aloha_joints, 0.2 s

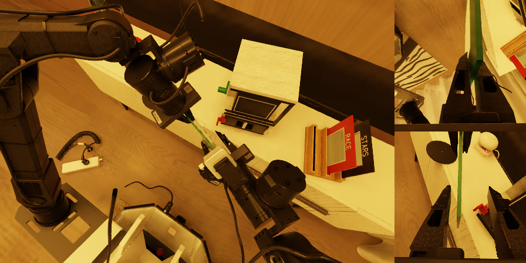R joints 51 90 -44 -44 5 -46, 323 13 509, 47 83 -30, 86 -36 36, 36. L joints -49 97 -108 59 14 -104, 342 91 509, 20 -34 -92, 88 -35 33, 4. Camera 183 -33 919, 32 21 -92, 54 -84 0
[-0.858, 1.687, -1.885, 1.027, 0.251, -1.810, 0.04, 0.886, 1.563, -0.766, -0.766, 0.091, -0.801, 0.35]

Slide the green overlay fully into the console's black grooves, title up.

[-0.859, 1.679, -1.874, 1.010, 0.248, -1.812, 0.00, 0.862, 1.452, -0.667, -0.727, 0.110, -0.800, 0.35]
